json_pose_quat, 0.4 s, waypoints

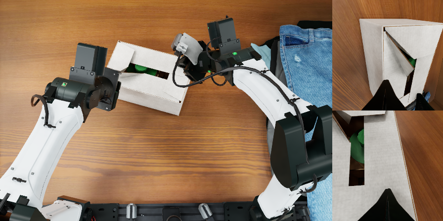R 423 -26 132, 32 64 -70, 91 -42 3, 0. L 340 152 162, 46 -21 -86, 83 -25 50, 0. Camera 29 35 866, 32 -3 -95, -1 -100 2
{"right": {"position": [0.423, -0.026, 0.132], "rotation": [0.195, -0.775, -0.501, -0.332], "gripper": 0.000}, "left": {"position": [0.340, 0.152, 0.162], "rotation": [0.228, 0.779, 0.569, 0.128], "gripper": 0.000}}

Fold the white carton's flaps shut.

{"right": {"position": [0.418, -0.026, 0.125], "rotation": [0.195, -0.781, -0.502, -0.315]}, "left": {"position": [0.375, 0.152, 0.175], "rotation": [0.236, 0.777, 0.567, 0.135]}}
